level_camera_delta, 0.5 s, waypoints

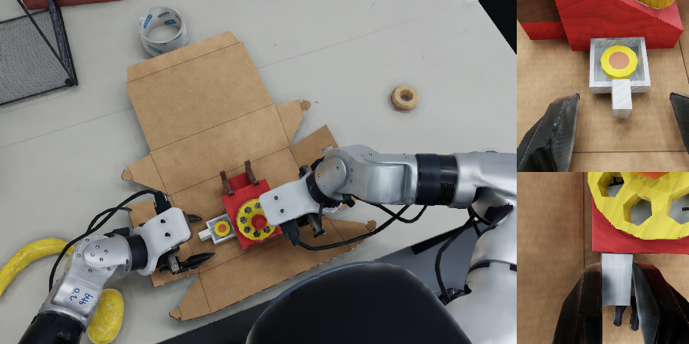R 51 658 172, -39 91 -16, -39 -1 92, 16. L -86 653 142, 74 59 32, 40 1 -92, 55. Camera 674, 0 93 36, 100 0 0

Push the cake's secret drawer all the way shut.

R500500500500500500484 L494499501501499497502
